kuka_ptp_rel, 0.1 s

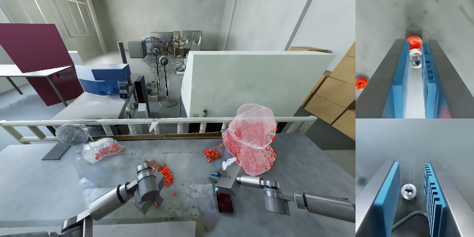R joints 143 -47 -8 95 27 -20 -142, 412 -204 33, 46 54 -71, 76 -65 0, 18. L joints -105 -103 153 -94 -8 111 53, 279 114 36, 0 0 -100, -86 50 0, 8. Torso joints 166. Base. Camera 55 -1 727, 80 0 -61, 1 -100 0

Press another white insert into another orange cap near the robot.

R: PTP_REL {A1 -0.23, A2 -0.11, A3 0.00, A4 -0.40, A5 -0.17, A6 0.23, A7 0.00}
R: GRIP(18.3)
L: PTP_REL {A1 0.05, A2 0.00, A3 0.02, A4 0.27, A5 0.07, A6 -0.29, A7 0.00}
L: GRIP(3.0)
